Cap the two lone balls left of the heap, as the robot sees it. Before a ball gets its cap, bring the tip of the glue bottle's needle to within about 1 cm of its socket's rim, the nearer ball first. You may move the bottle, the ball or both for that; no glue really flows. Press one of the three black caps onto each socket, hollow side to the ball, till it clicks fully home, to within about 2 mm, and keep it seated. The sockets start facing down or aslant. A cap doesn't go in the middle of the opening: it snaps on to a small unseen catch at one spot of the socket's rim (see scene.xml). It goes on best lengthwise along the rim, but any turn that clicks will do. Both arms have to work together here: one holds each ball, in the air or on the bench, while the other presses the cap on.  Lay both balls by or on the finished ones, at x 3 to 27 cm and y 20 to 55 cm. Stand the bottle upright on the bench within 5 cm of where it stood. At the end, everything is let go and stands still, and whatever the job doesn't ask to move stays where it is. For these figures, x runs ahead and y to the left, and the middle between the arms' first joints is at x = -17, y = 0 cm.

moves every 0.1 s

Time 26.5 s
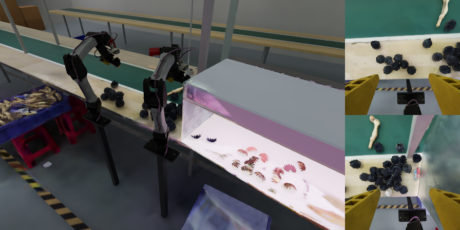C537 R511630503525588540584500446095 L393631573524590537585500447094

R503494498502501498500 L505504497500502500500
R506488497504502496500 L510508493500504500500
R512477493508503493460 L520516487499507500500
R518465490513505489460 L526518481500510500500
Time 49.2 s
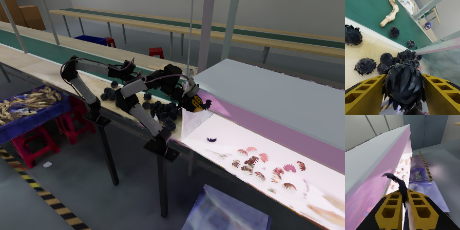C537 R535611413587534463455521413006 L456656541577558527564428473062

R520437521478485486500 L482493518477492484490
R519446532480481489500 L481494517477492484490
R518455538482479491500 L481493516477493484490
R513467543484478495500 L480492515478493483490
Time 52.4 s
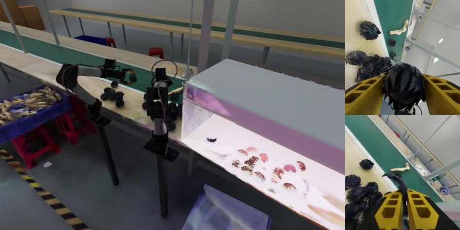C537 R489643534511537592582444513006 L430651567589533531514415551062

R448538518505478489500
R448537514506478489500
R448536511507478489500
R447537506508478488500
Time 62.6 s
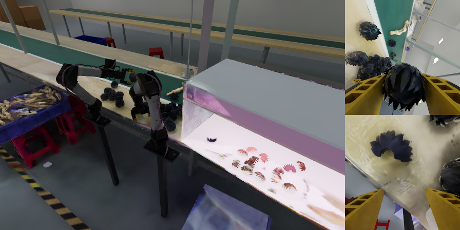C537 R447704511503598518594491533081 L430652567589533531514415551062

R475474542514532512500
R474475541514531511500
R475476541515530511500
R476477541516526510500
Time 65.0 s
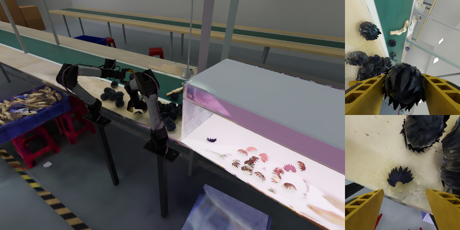C537 R439697521502596527600500491081 L430652567589533531514415551062

R501502497
R501502497
R501502498
R501502497
R501502497
R500503499497499500500
R500504500495499500500
R498506503491497500500
R497509507488495500500
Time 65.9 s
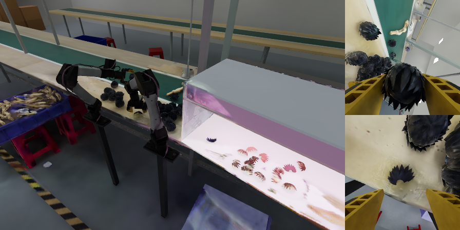C537 R439697521501597524600501493081 L430652567589533531514415551062

R496513510485493500500
R498517506481492500500
R498518502481492500500
R499519500483493500500
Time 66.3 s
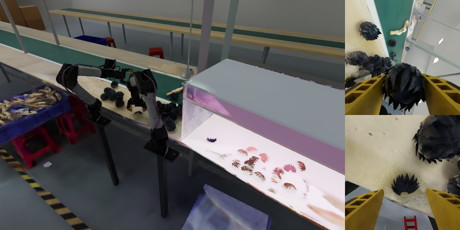C537 R437699526498599512600502499081 L430652567589533531514415551062

R500520496486494499500
R501521494489496499500
R501520494492498499500
R501518496495499499500
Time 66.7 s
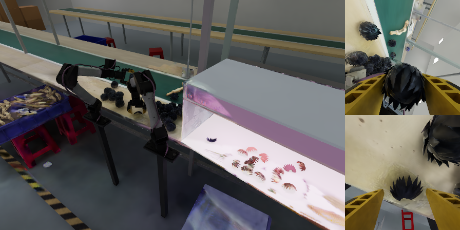C537 R436703526498600503600502504081 L430652567589533531514415551062

R502516498496500499500
R502516498497500499500
R502516498497500499500
R502516498497500499500
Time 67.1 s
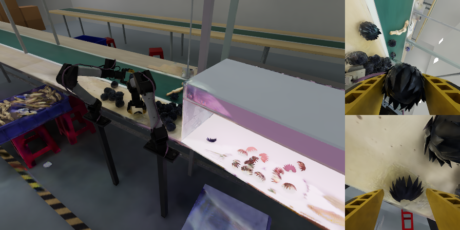C537 R436704526498600502600502504081 L430652567589533531514415551062

R502515498497500499494
R503515497496500499494
R503515496496500498494
R503515496496500498500
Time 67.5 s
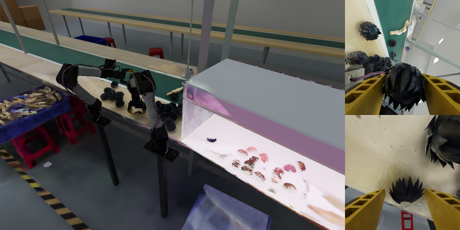C537 R436705526498600502600502504075 L430652567589533531514415551062

R503513497497501499500
R502506499
R501504499
R502504499
R502504499499501499494
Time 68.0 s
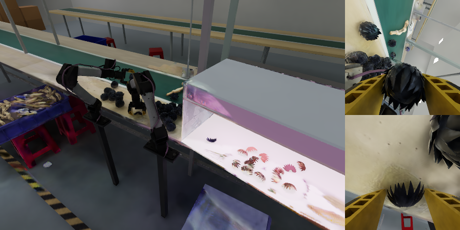C537 R436707525499600500600501504073 L430652567589533531514415551062

R502504499499501499494
R501504499499500499490
R500504499499500500493
R500503499499500500494
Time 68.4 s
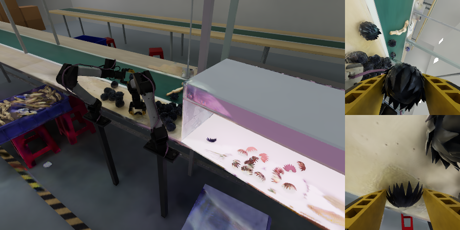C537 R437707525499600500600501504067 L430652567589533531514415551062

R500503499499500500495
R500503499499500500495
R499503499
R499503499499500500504
R499503499
R499503499
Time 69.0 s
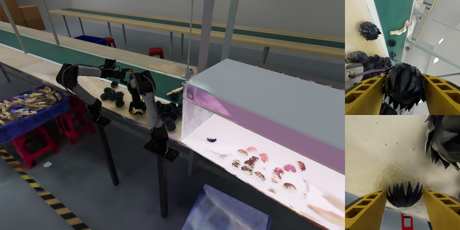C537 R437707525499600500600501504066 L430652567589533531514415551062

R499503499
R499503499
R499503499
R499503499
R499502499
R499500499
R499495499501500500500
R499490499
R499483500507500500500
R499475501512500500500
R500472501515500500500
R499468504515500499500
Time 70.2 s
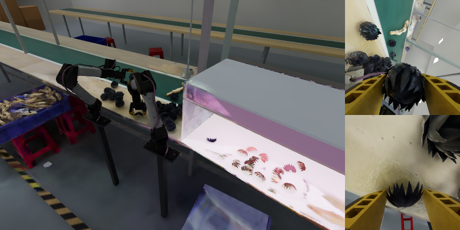C537 R438707523500600503600500504066 L430652567589533531514415551062

R497469509514500500500
R495470513513501501500
R497473511511501501500
R498474508509501501500
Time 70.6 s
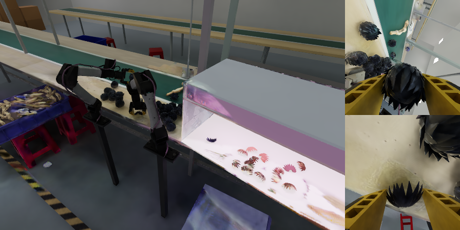C537 R438705524500600508600499504066 L430652567589533531514415551062

R498474507508500501500
R497474507508500501500
R497476506507500501500
R498483504505500501500
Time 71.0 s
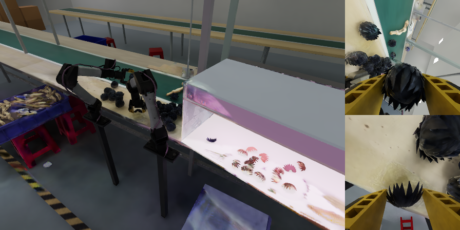C537 R437700525500599514600500504066 L430652567589533531514415551062

R499492502
hold
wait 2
R500494500501501502500
R500487500503503504500
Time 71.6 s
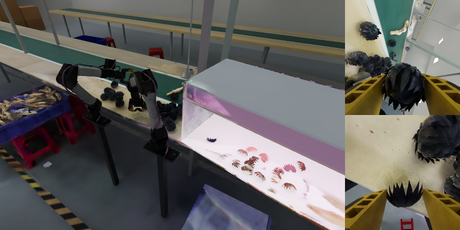C537 R437698526499599516600500503066 L430652567589533531514415551062

R500473501507506509500
R500461501510508513500
R499469502508507511500
R497471504509508514500
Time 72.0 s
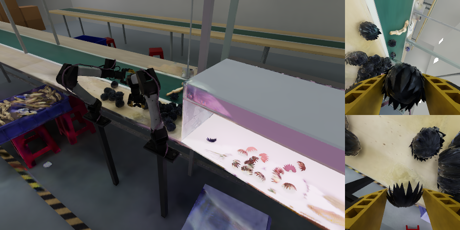C537 R437688525493597524600508499066 L430652567589533531514415551062

R498477505509510516500
R499479505510512519500
R497476509512514521500
R494476512514514523500
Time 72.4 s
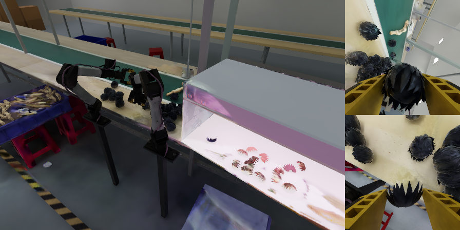C537 R438681525482592536596524488066 L430652567589533531514415551062

R494478514515513523500
R495478514515513524500
R496476515515513524500
R496473515516513525500
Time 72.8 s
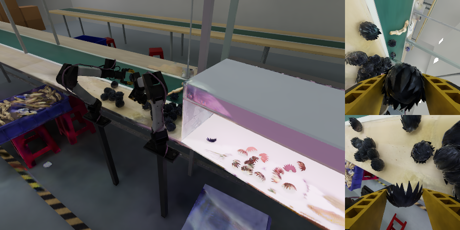C537 R438676525471582549588544479066 L430652567589533531514415551062

R497471515516512525500
R498470514517512525500
R499468515517512526500
R501467514517511526500
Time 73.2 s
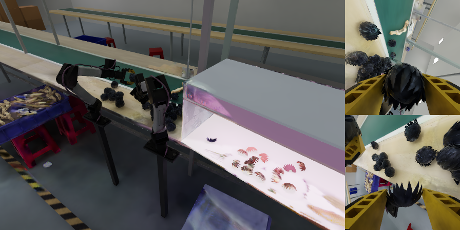C537 R440671526463568563573563474066 L430652567589533531514415551062

R503466514517511526500
R505464514517511526500 L504499494500502500490
R506463513518510526500 L509500488501504500490
R507462511517509525500 L517500476501509500490
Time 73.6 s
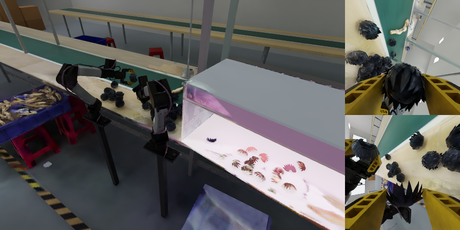C537 R443664528459552575554580474066 L431652565590533529515415551062

R508463509516508523500 L522500466502513499490
R507465508514506520500 L520499467502512499490
R506469506513505517500 L517498470503510498490
R506473505512504515500 L515496475504509498490
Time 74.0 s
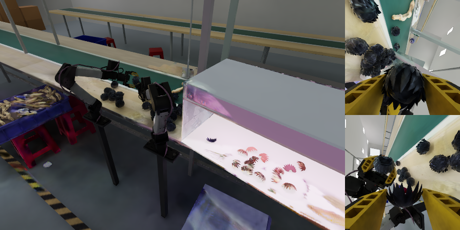C537 R445658529458537583538590478066 L438652555593533516522415549062

R505477503510503513500 L514496478504508498490
R505479503509503511500 L512495482503506498490
R504481503509502509500 L509495486503505498490
R503483503508501507500 L507496489503503498490
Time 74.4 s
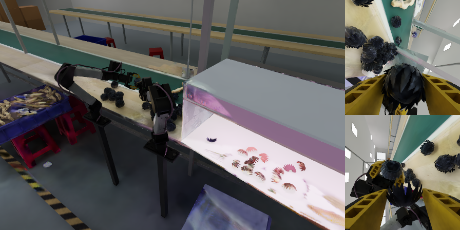C537 R447654529459530586528594481066 L442652549594533509526415546062

R503486503507501506500 L506496491503502498490
R503486503507500505500 L506496492503502498490
R503487502507500505500 L505496492503502498490
R504487502507501505500 L505496492503502498490
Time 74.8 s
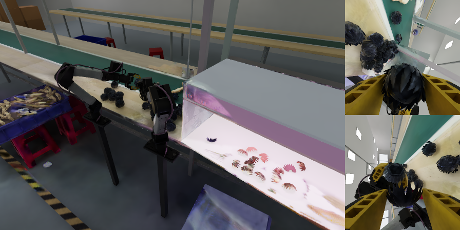C537 R448653529459527587525595482066 L444652546594533506527414544062

R503487501506501505500 L505496492503503498490
R502488501506500504500 L504496494502502498490
R502489502506500503500 L502496497502501498490
R502492502505500502500 L502496498502500498490
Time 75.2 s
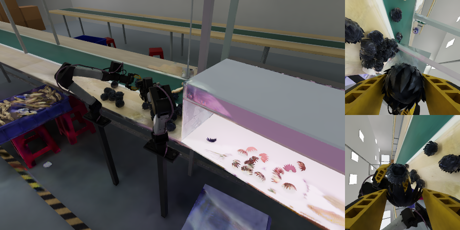C537 R448652528459525588522596483066 L444652545594533504528414544062

R502493503505499502500 L501496499
R502493503505499501500 L501497499
R501493502505499501500 L501497499
R499494502504499501500 L501497499
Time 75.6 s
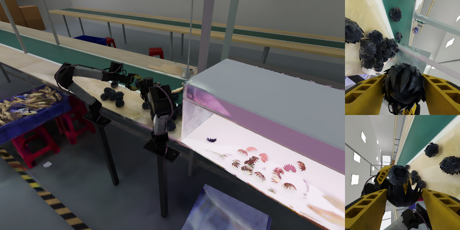C537 R449651529460522589521597485066 L445652545595532504527414543062

R498495501503499500500 L501497499
R499497501 L500497500
hold
hold
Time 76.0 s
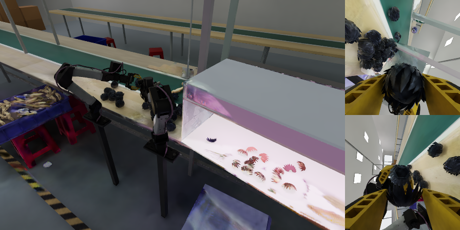C537 R448649529459519589520597488065 L445651544595531505526413542062

R500502500
R500503500
R500503500
R500502500
R500502500
R500502500
R500502500
R500502503
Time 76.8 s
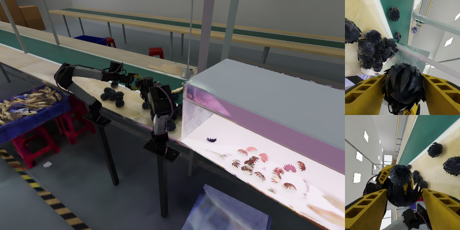C537 R448650529459520589521597488065 L445651544595531505526413542062

R499501506
R499499513500499499500
R499494520502499499500
R497487524505499499500
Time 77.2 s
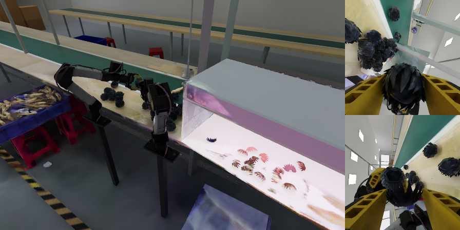C537 R449654533459525588523596484065 L445651544595531505526413542062

R494481525507499500500
R492480521507499500500
R491481517506499501500
R491483514506499501500
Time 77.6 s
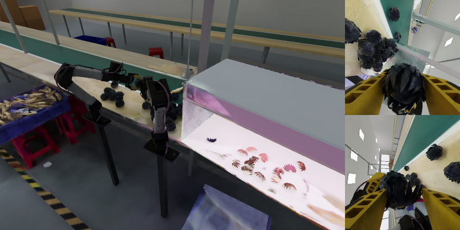C537 R447654538459524588524596485065 L445651544595531505526413542062

R491485512505500501500
R490486511505500501500
R489486511504499501500 L501500497
R487487510504499501500 L501499495500503499490
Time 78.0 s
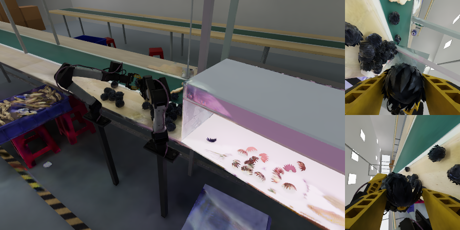C537 R446653541460523589524596486065 L444652546594532509525413542062

R486487510504499502500 L502499494500504499490
R485489509503498502500 L502498493500504499490
R485489509503498502500 L503497493500505499490
R485491508502498501500 L503497492500505499490
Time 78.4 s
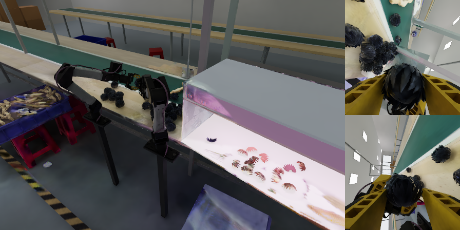C537 R445652543460520590524597489065 L444652547594533509526413543062

R487494506 L503496492500505498490
R490496504 L503495492500505498490
R491497503 L503495492500505498490
R492496503 L503495493501505498490
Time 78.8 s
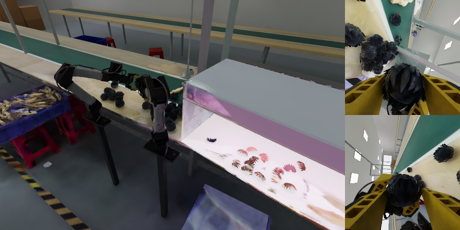C537 R443652543460520589524597489065 L444653546594533509526414543062

R492496503 L503495493501504498490
R492496503 L503495494501504498490
R492497503 L502495494501504498490
R492496503 L502495494501504498490
R492496504 L502495494501504498490
R493496504 L502495494501504498490
R493497503 L502495494501504498490
R493497504 L502495495501503498490
R493497504 L502495495501503498490
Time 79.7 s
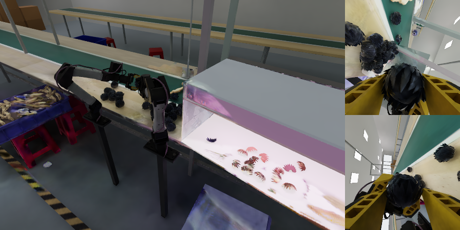C537 R443651543459519589523597490065 L444653546594532508526414543062

R493497504 L502495495501503498490
R493497504 L502495495501503498490
R493497503 L502496495501503499490
R493497503 L502496495501503499490
R493498503 L502496495501503499490
R493497503 L502496495501503499490
R493498503 L502496495501503499490
R493498503 L502496495501503499490
R494497503 L502496495501503499490
R494497503500499501518 L502496495501503499490
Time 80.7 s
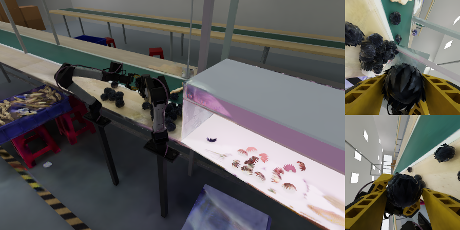C537 R443651543459519589523597490068 L444652546594532507526414543062

R495497502500499501518 L502496495501503499490
R498498500500499501511 L501497497
R499495498 L501499496
R502495494 L501499496
R504494491 L501499496
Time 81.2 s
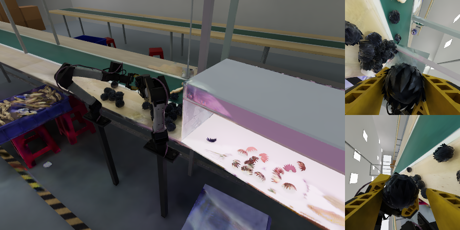C537 R443652543460520589524597489082 L444652545595531506526413542062

R509493484 L501499497
R512492479
R518488476500500500500 L498503508500496503490
R523486476500502499500 L496507519500490505490
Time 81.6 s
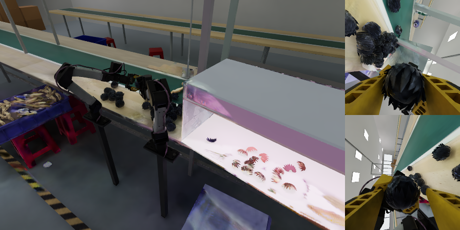C537 R446650538458519589523597490082 L446651540596529497528413540062

R530483477500505498494 L493515533500484510490
R534483478499507497494 L491521541499480514490
R532488482497508496490 L490524543499478515490
R533489482496509495488 L487527547499476517490
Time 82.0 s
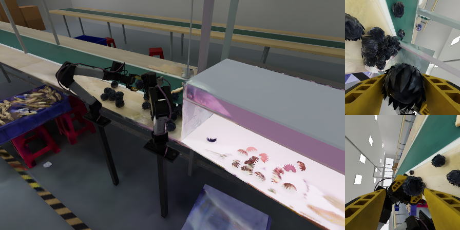C537 R456641532465517592524597492071 L446654543593536500533416543062

R534489483495510494488 L485529548499475519490
R538483483496512494488 L483530550499475520490
R529483487498509496488 L483524543500478517490
R529480485499510496488 L480525542500478517490
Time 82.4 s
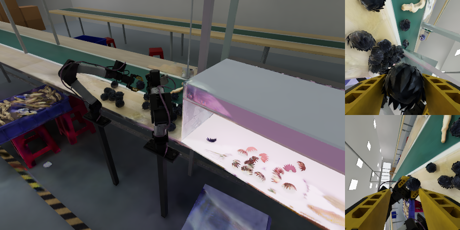C537 R465636528474520595527595487052 L445658550588547508538421548062

R531482483498510495488 L479526542500477519490
R537477479498512495488 L477529546500476521490
R528479483499510496488 L479525541501479518490
R527480481499510496490 L475526541501479519490
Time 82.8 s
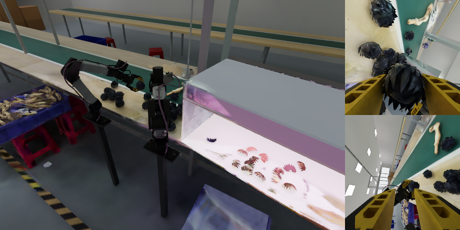C537 R474630524484521597529594485035 L443663556581556514542426552062

R529484480497511495494 L473527541501478520490
R535481476497513495500 L471528545500477522490
R528482480499510496500 L473525538501479519490
R527481478499510496500 L471525538501479519490
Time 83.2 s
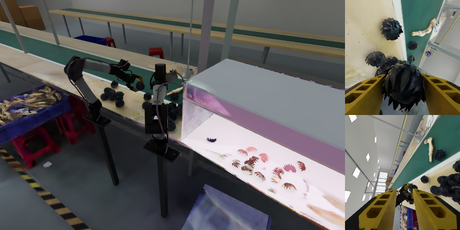C537 R482625519494522597531593481031 L441667561574565519546431557062

R528483476497511495500 L468526538501479521490
R533479473497513494500 L466527542500478523490
R525482477499510495500 L468523537501480520490
R524482476499510495500 L466524535501481521490
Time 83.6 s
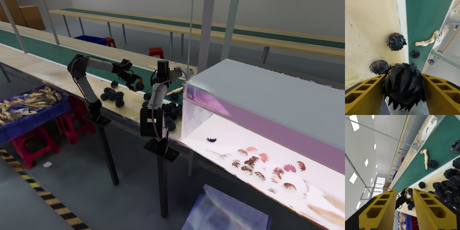C537 R491618513506522597533592477031 L438671567564573523549438562062

R525483474498511494500 L463526535501480522490
R530476470498514493500 L461528539500479524490
R522481476499511495500 L463524533501481521490
R521482475498511494500 L461523532501481522490
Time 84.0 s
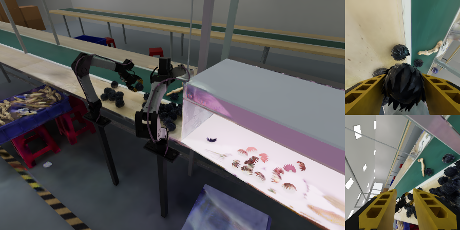C537 R499611507517521596535590474031 L436676573554580526550445566062

R523482472498512493500 L459523533501481523490
R528476468498514491500 L456525537501480526490
R520481474499511493500 L458522531501481523490
R518481473499511492500 L455523529501481524490
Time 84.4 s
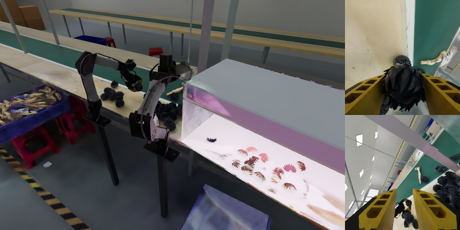C537 R506604501530520593538587469031 L432679579542586528552452571062

R520482472498512492500 L453523530500481525490
R524477468498514491500 L451524534500480526490
R526472465499516489500 L447526535500479528490
R524473465498516488500 L444527533500479530490
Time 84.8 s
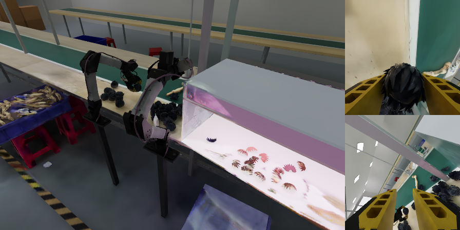C537 R514597493545516588541583464031 L428684586528591529552460576062

R520479470496514490500 L445524529500480529490
R522482468495516489500 L445526527500480528490
R524485467494517489500 L444527524500481528490
R520491473494514491500 L449523520501483525490
